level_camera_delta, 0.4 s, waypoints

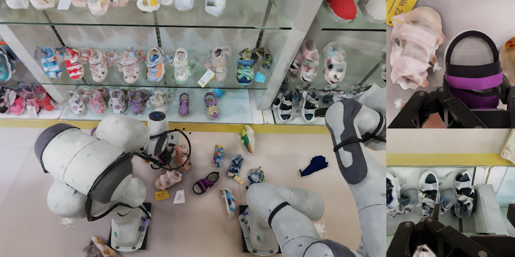R 547 693 510, 2 88 48, -100 0 3, 88. L -161 1028 465, -5 99 -12, -69 5 72, 62. Camera 1108, 0 84 54, 100 0 0

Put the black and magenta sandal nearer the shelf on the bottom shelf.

R500500500 L497461506506501502461
